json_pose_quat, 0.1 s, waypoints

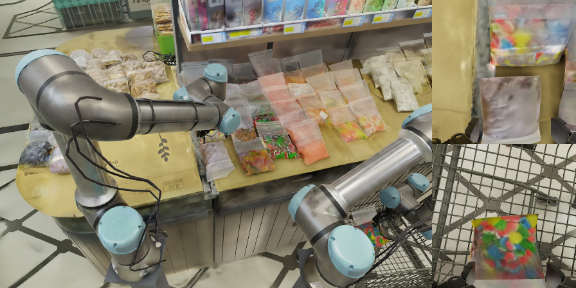R 364 -701 -285, -8 6 -100, -43 90 9, 88. L 443 93 119, 0 0 -100, 39 -92 0, 87. Camera -319 22 924, 67 6 -74, 9 -100 1
{"right": {"position": [0.364, -0.701, -0.285], "rotation": [0.030, 0.223, -0.973, -0.040], "gripper": 0.088}, "left": {"position": [0.443, 0.093, 0.119], "rotation": [0.001, -0.979, -0.201, 0.002], "gripper": 0.087}}

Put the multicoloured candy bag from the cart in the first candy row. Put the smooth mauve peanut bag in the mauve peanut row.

{"right": {"position": [0.356, -0.698, -0.343], "rotation": [0.041, 0.249, -0.967, -0.041]}, "left": {"position": [0.443, 0.091, 0.055], "rotation": [0.003, -0.981, -0.193, 0.002], "gripper": 0.088}}
